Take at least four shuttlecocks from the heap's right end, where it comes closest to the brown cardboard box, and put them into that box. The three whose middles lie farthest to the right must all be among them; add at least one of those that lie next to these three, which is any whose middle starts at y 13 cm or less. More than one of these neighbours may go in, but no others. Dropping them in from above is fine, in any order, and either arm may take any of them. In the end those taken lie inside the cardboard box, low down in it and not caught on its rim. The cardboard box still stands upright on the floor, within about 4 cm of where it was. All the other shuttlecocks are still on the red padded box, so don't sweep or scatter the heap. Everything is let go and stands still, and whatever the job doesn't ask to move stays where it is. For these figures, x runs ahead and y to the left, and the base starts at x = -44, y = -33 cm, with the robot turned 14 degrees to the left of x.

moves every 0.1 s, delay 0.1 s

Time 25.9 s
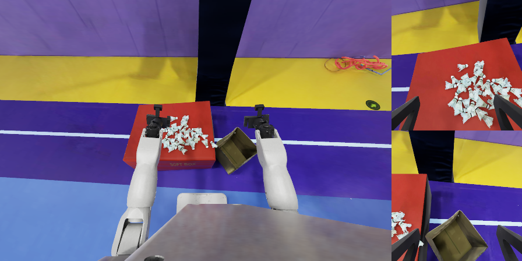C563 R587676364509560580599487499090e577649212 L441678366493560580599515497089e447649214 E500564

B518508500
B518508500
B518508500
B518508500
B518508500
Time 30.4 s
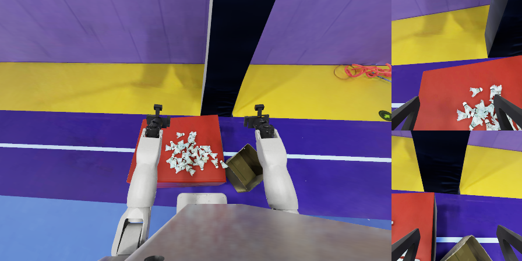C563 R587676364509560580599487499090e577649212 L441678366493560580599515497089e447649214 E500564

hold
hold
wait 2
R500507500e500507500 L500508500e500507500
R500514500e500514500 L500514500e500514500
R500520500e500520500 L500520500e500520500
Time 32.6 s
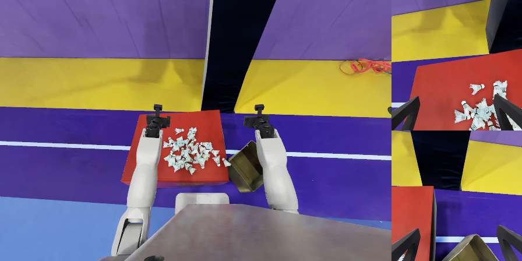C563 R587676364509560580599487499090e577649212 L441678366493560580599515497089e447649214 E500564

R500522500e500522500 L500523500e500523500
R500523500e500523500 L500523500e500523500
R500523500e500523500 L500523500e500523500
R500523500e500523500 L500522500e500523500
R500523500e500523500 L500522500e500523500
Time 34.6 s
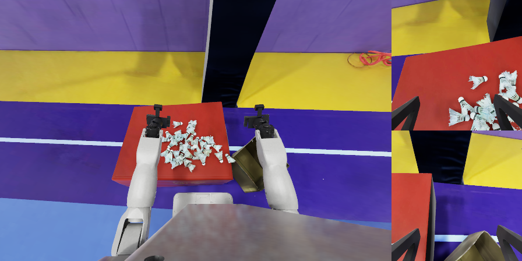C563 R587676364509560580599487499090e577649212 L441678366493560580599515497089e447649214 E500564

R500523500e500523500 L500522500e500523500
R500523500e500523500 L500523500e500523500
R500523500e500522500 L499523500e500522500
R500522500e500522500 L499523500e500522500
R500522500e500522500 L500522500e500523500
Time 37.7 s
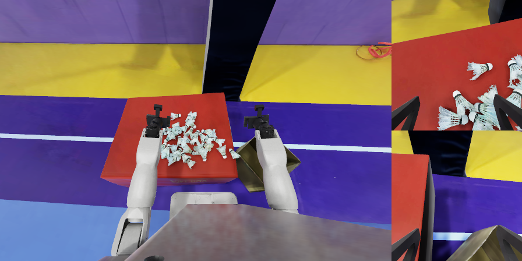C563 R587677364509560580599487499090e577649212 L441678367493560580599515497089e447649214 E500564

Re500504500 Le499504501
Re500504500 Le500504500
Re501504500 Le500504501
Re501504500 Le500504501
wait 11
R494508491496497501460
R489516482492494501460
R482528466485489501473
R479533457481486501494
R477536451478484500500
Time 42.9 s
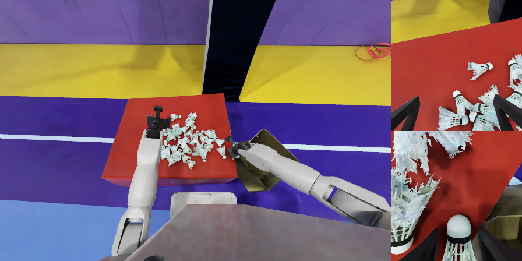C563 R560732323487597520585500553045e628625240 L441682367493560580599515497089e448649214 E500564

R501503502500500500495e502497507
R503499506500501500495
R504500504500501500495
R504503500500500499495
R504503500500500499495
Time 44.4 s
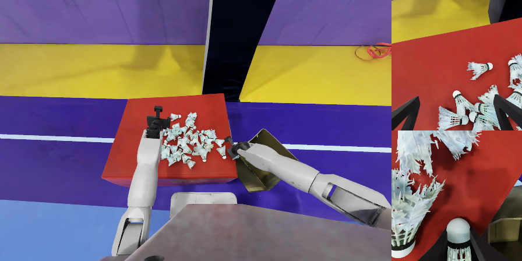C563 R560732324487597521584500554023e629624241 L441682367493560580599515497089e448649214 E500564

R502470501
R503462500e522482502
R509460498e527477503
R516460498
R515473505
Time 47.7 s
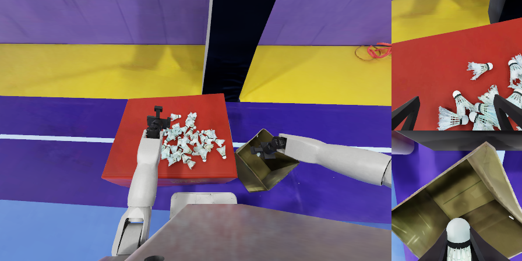C563 R604714312493600499491500600023e657587248 L441682367493560580599515497089e448649214 E500564

R536504499502477496500e506504482
R534507495501479496500e505504482
R526513480497486497500
R516511483498492499500
R507503498500496499526
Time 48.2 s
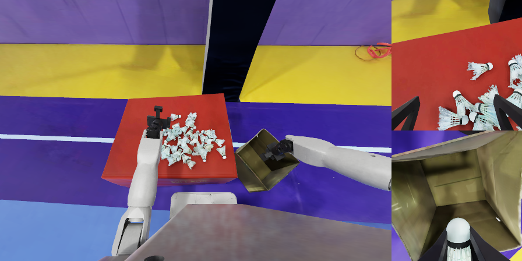C563 R618716310498600499459500591023e659586243 L441682367493560580599515497089e448649214 E500564

R503499505501499500526
R501498505501499500516
R501499503
R501499503
R501499503
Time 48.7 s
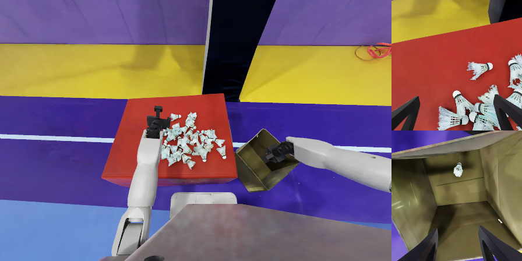C563 R619716309499600499457500590048e659586242 L441682367493560580599515497089e448649214 E500564

R501500502
hold
hold
hold
hold
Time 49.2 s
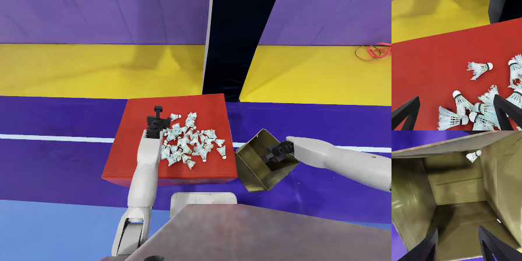C563 R619716310499600500456500590048e659586242 L441682367493560580599515497089e448649214 E500564

hold
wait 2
R491499501500495499500
R482497502501490499500
R467494503501483498500
R454493503502477498500
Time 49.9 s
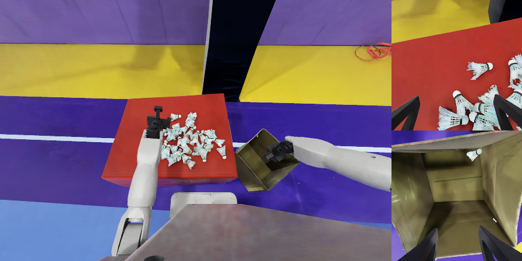C563 R618715311502600501448500586048e658586243 L441682367493560580599515497089e448649214 E500564

R443493504502473499500e489519508
R440493505503472499500e487522508
R440497501503471498500
R440503490500471498500
R440502496502471499500
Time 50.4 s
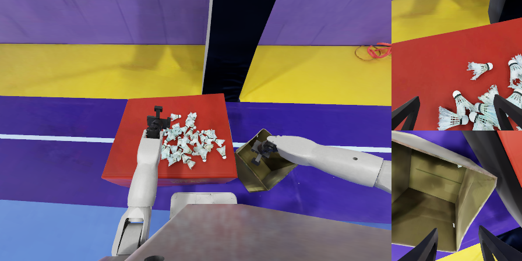C563 R591711312505600508412501548048e653592249 L441682367493560580599515497089e448649214 E500564

R442497506504472500500e481522512
R442495510505472500500e480524510
R441500502504472500500
R441509490501471500500
R441507495502472501500
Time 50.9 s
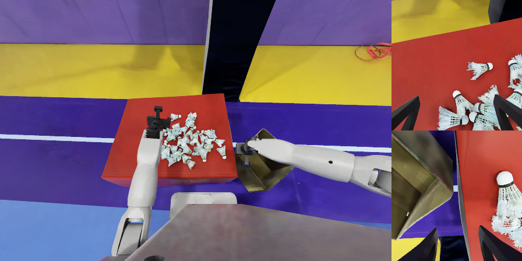C563 R568710316502599517400502504048e645600255 L441682367493560580599515497089e448649214 E500564

R448501505504477502500e478521509
R457498511504481502500e481520504
R471503502502487502500
R483511488499491501500
R492509491499497500500
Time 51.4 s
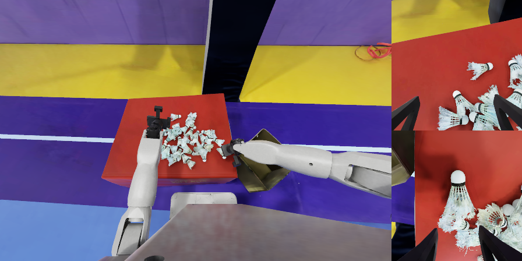C563 R548709318493597522405500469048e637607260 L441682367493560580599515497089e448649214 E500564

R497504498e497507496
R497502500
R498503496
R498505493
R498505495
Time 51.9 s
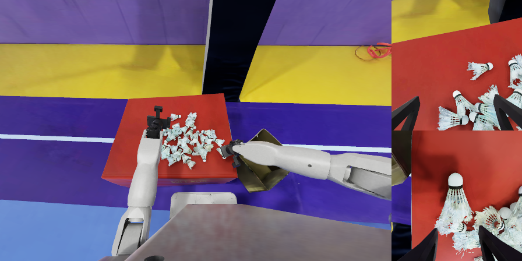C563 R547710318493597522405500468048e636608260 L441682367493560580599515497089e448649214 E500564

R498502498
R498501500
hold
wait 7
R502516499
R504531499
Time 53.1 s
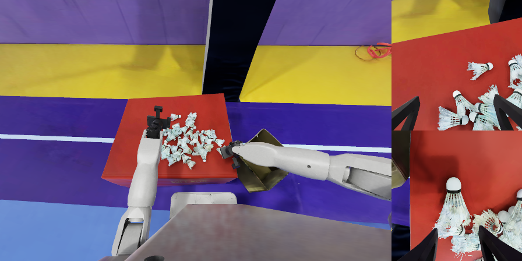C563 R547711317493597521405500468048e635609259 L441682367493560580599515497089e448649214 E500564

R505540498
R503541495
R499539498e484522491
R498529501e486520491
R497523496
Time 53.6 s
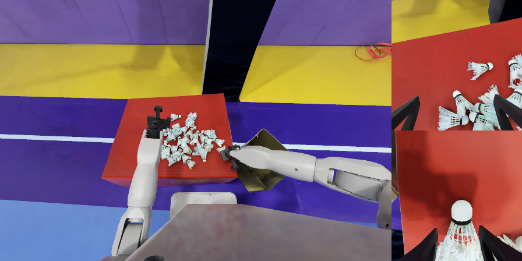C563 R549727318494597522405501468048e630615258 L441682367493560580599515497089e448649214 E500564

R499517493498499500495
R499510499500499501495
R500504502500500501495
R501502502500500500495
R501502501500500500495
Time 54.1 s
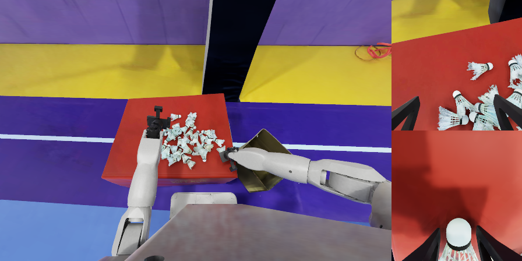C563 R548733316493598520406500467041e627618257 L441682367493560580599515497089e448649214 E500564

R500501501501500500495
R500501501500500500495
R499501500500500500495
R500501501500500500495
R500501501500500500495
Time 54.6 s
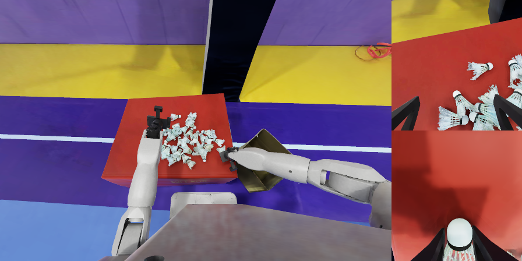C563 R548733316493598520406500467031e627618257 L441682367493560580599515497089e448649214 E500564

R500501501500500500495
R500501500500500500495
R500501500500500500495
R500502500500500500495
R502492495500500500508
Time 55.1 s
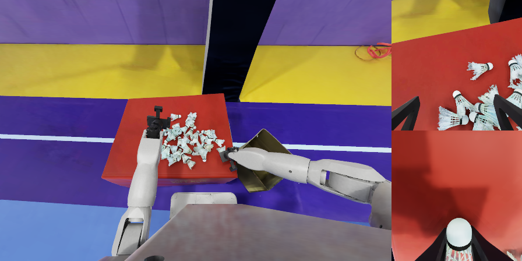C563 R548733316493598520406500467026e628617257 L441682367493560580599515497089e448649214 E500564

R504483490
R507470487e522490486
R512463488e526486485
R517461490
R520463491
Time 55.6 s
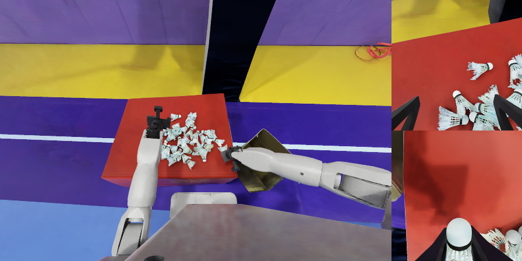C563 R549720313493597522406500467026e634614253 L441682367493560580599515497089e448649214 E500564

R515478498
R510491503
R503499503
hold
R501502499
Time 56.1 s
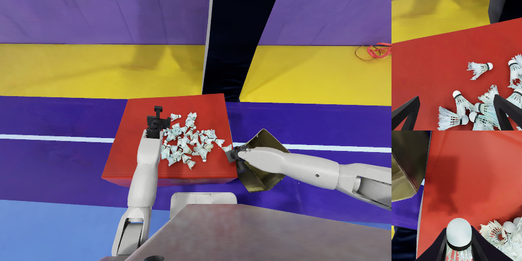C563 R554712311493598521406500467026e641608250 L441682367493560580599515497089e448649214 E500564

hold
R510500500499506500500
R520499500498511500500
R536498500498518499500
R550499497496523498500
R558502493494526498500
R560502494494528499500
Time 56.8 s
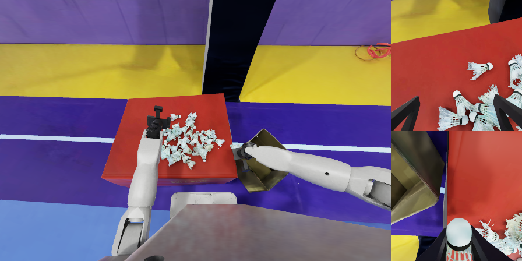C563 R567710311498599517400499494026e645605246 L441682367493560580599515497089e448649214 E500564

R560503495495529500500
R562505495495529500500
R563508494494528500500
R562509494494528500500
R560510496495529501500
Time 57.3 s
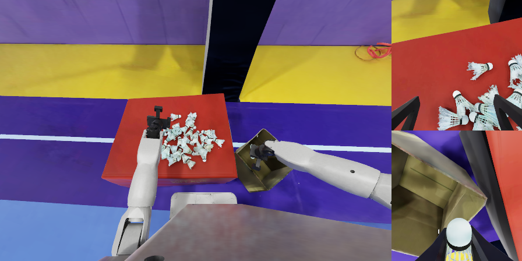C563 R593711310501600507410498543026e654598238 L441682367493560580599515497089e448649214 E500564

R560511496496529501500
R552511496497524501500e507496484
R543511495497519501500e505498486
R527511492498513501500
R518509491498508501500
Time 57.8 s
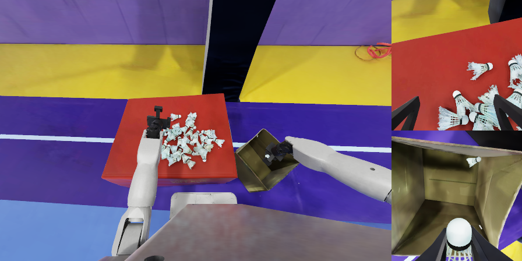C563 R617714310499600501435499576026e657594232 L441682367493560580599515497089e448649214 E500564

R509505496499504501522
R503502500500502500522
R502501502501501500514
R502501500
R502501500
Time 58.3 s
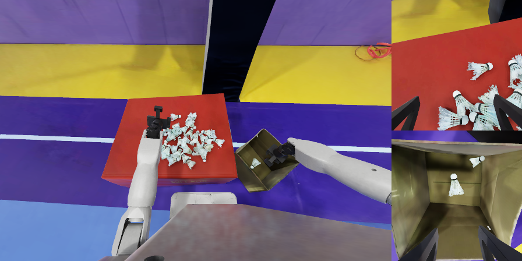C563 R619715308498600499439499579047e658594231 L441682367493560580599515497089e448649214 E500564

R502501499
R502502499
R501502499
hold
hold
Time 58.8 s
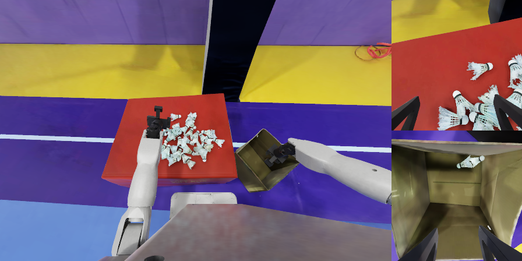C563 R620715308498600500439499579048e658594231 L441682367493560580599515497089e448649214 E500564

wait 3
R489499505499504500500
R479497510499509501500
R460495518499515503500
R444495522498518505500
R433494525498520505500
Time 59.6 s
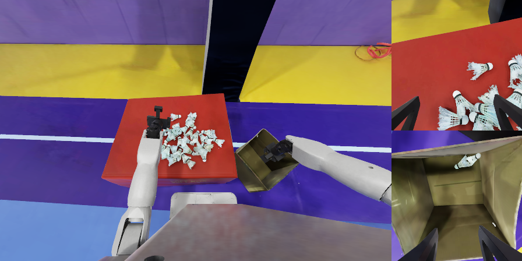C563 R614714311497600498454501589048e655598233 L441682367493560580599515497089e448649214 E500564

R430493529499522505500
R430494530500523506500
R430495529500522506500
R431497527500522506500
R431498527500523506500e458538512
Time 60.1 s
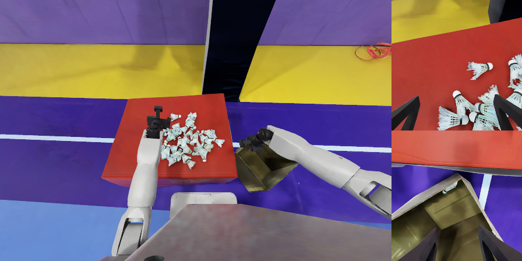C563 R582710325488599500494499600048e642612241 L441682367493560580599515497089e448649214 E500564

R431500527500523506500e453540510
R429503525500523506500
R426508520500524506500
R423507522501525507500e434542503
R431506521501522506500e435538500
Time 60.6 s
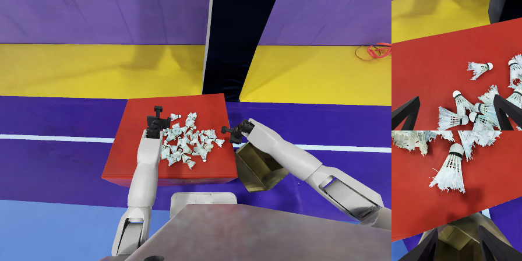C563 R555709339482598509534498594048e621627246 L441682367493560580599515497089e448649214 E500564

R438506519501520505500e436533499
R450506512500515504500e443528494
R461505506499510504500e442528485
R476505499499505503500
R484507494
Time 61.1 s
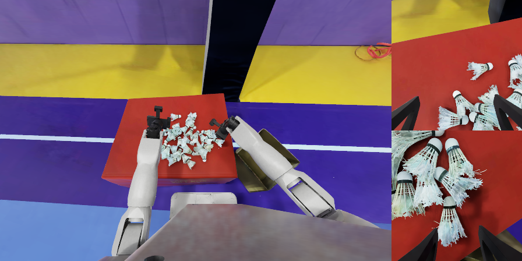C563 R536709348480597516556498583048e598639245 L441682367493560580599515497089e448649214 E500564

R494505494
hold
hold
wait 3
R504515499500498500500
R509530497501496500500
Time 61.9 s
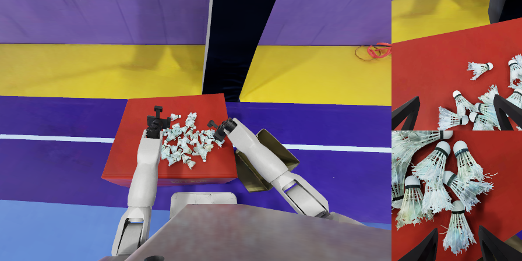C563 R534711346479597515556500583048e594641243 L441682367493560580599515497089e448649214 E500564

R512537495500496499500
R506537496
R500538497
R494529499e478507498
R492519499e481507497
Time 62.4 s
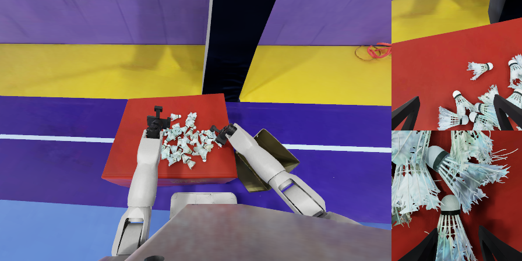C563 R539728345480597514554499584048e592642243 L441682367493560580599515497089e448649214 E500564

R493513498501500501495
R494510497500499501495
R496507497500499501495
R498504499500500500495
R498502500500500500495
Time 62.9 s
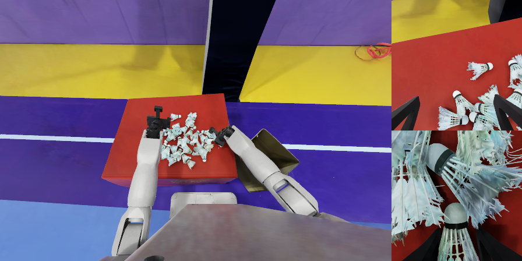C563 R538732345479597514554500584041e587643242 L441682367493560580599515497089e448649214 E500564

R497502499500500500495
R497502500501499501495
R497502500500499501495
R498502499500500500495
R499501499500500500495
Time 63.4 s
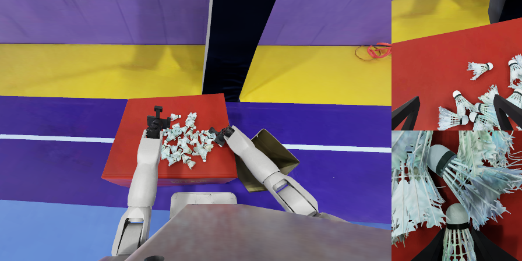C563 R537732345478597514553500585030e587643242 L441682367493560580599515497089e448649214 E500564

R498501500500500500495
R500502499500500500495
R500501500500500500495
R500501500500500500495
R501502500500500500495
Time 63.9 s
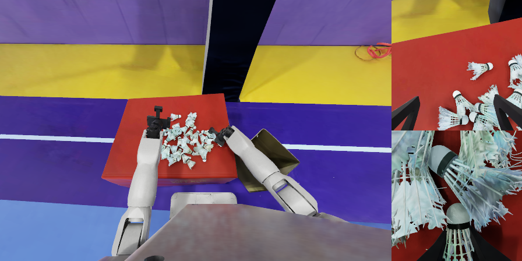C563 R537732345478597514553500585024e587643242 L441682367493560580599515497089e448649214 E500564

R500502500500500500495
R503492498500500500508
R505483497
R508470496
R514463497
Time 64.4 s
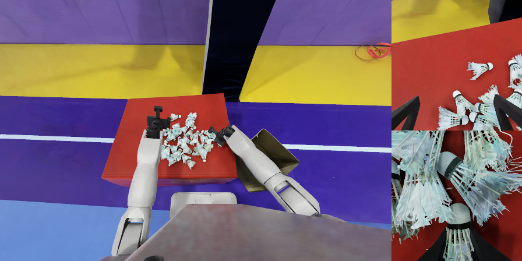C563 R536727343477596514553501585024e589643241 L441682367493560580599515497089e448649214 E500564

R517460497e523498489
R519461496e522498489
R512479495
R506496496
R503504498
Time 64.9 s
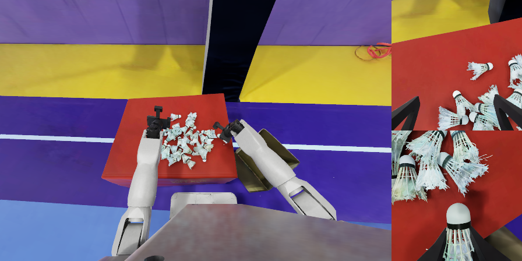C563 R542710343478596515553499585024e599641237 L441682367493560580599515497089e448649214 E500564

R500503498
R500502499
R500502499
R500502499
R500502499
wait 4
R512500495500495499500
R523499491499490498500
R545498486499483496500
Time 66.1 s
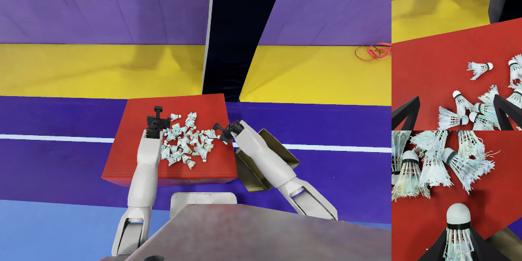C563 R543712339477597512549501587024e601640236 L441682367493560580599515497089e448649214 E500564

R562495487500479495500
R572494484501474494500
R574495483501472493500
R554496488501481495500e537480494
R555498484500479495500e535479491
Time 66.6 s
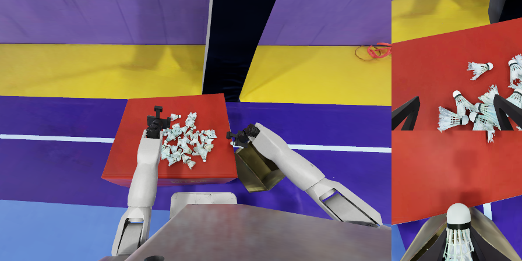C563 R568711330481598503516501599024e623630234 L441682367493560580599515497089e448649214 E500564

R558500481501475495500
R565505473500472494500
R573505475501473493500
R574506476502474493500
R570507477503474494500
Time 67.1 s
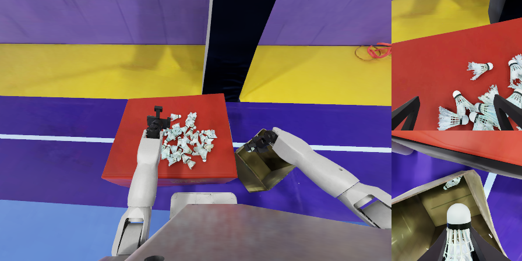C563 R595712320489599498471499596024e641617229 L441682367493560580599515497089e448649214 E500564

R559508479502477495500
R549508480501481495500
R533505489501488497500
R520503494501492499500
R508502499501496500525
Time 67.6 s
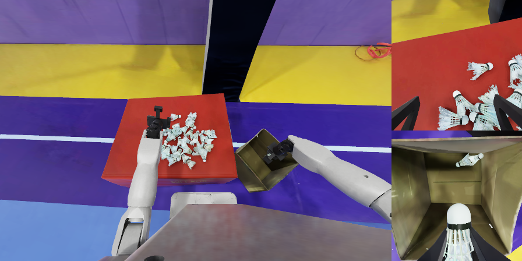C563 R620715311498600499442500581024e652605224 L441682367493560580599515497089e448649214 E500564

R502501500501499500525
R499501500500499500515
hold
hold
R500500502
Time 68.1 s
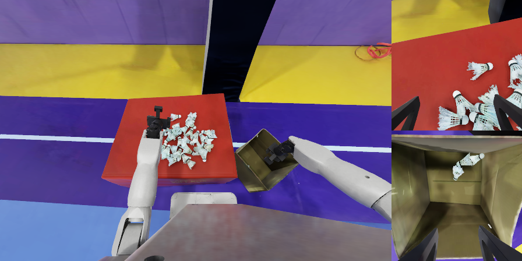C563 R621716311498600499440500580047e652605224 L441682367493560580599515497089e448649214 E500564

hold
hold
hold
hold
hold
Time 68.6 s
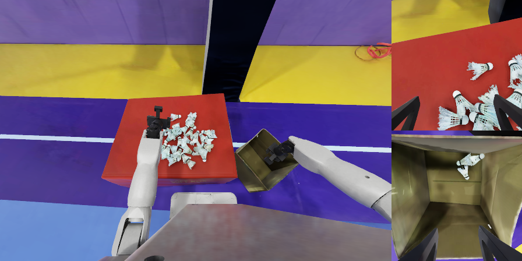C563 R621716311498600499440500580047e652605224 L441682367493560580599515497089e448649214 E500564

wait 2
R488499500501497500500
R476497501501493499500
R456495500502487499500
R444494501502483498500
R431492503503481499500
R426492504504480500500
